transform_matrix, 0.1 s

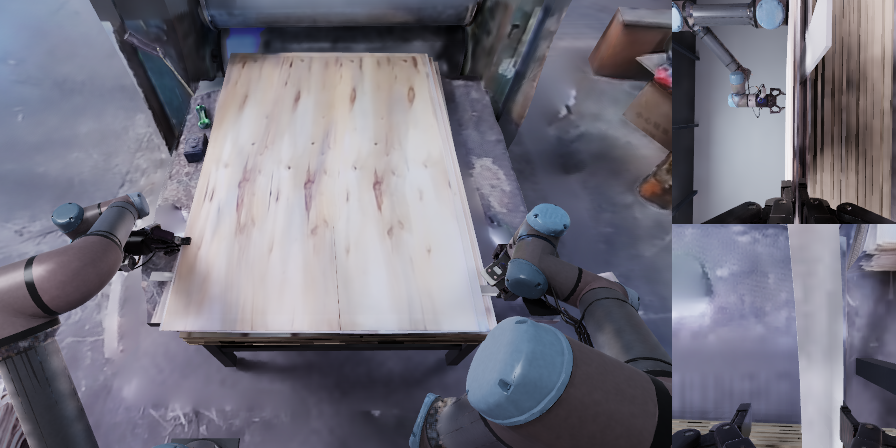R 436 -428 89, 0 0 -100, -100 1 0, 70. L 574 451 101, 1 -100 0, 0 0 -100, 6. Camera 8 6 1016, 56 1 -83, -1 -100 -1
right matrix: -0.007 -1.000 -0.001 0.436 -1.000 0.007 0.004 -0.428 -0.004 0.001 -1.000 0.089; gripper: 0.070
left matrix: -1.000 -0.002 0.007 0.574 -0.007 0.002 -1.000 0.451 0.002 -1.000 -0.002 0.101; gripper: 0.006

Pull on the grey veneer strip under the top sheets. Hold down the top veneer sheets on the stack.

right matrix: -0.009 -1.000 0.000 0.436 -1.000 0.009 0.004 -0.428 -0.004 0.000 -1.000 0.093; gripper: 0.029
left matrix: -1.000 -0.001 0.008 0.574 -0.008 0.002 -1.000 0.451 0.001 -1.000 -0.002 0.107; gripper: 0.000
